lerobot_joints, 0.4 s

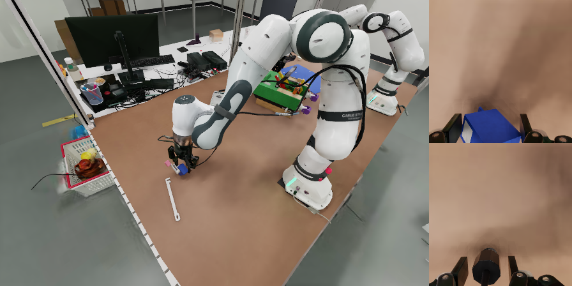R joints 13 53 15 -75 -16 127 -140, 686 -221 39, 1 0 -100, 13 99 0, 48. L joints 15 24 26 -131 -7 154 112, 382 922 36, -5 11 -99, -91 -42 0, 66. Camera -50 1170 752, 47 -48 -74, -66 -75 7
{"right_j1.pos": 12.7, "right_j2.pos": 52.8, "right_j3.pos": 15.3, "right_j4.pos": -75.2, "right_j5.pos": -16.1, "right_j6.pos": 126.7, "right_j7.pos": -140.0, "right_grip.pos": 54, "left_j1.pos": 15.3, "left_j2.pos": 23.7, "left_j3.pos": 26.2, "left_j4.pos": -130.6, "left_j5.pos": -7.2, "left_j6.pos": 154.4, "left_j7.pos": 111.8, "left_grip.pos": 74}

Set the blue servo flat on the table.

{"right_j1.pos": 12.7, "right_j2.pos": 52.8, "right_j3.pos": 15.3, "right_j4.pos": -75.1, "right_j5.pos": -16.1, "right_j6.pos": 126.4, "right_j7.pos": -140.0, "right_grip.pos": 54, "left_j1.pos": 15.1, "left_j2.pos": 23.3, "left_j3.pos": 26.3, "left_j4.pos": -131.0, "left_j5.pos": -6.9, "left_j6.pos": 154.2, "left_j7.pos": 111.6, "left_grip.pos": 74}
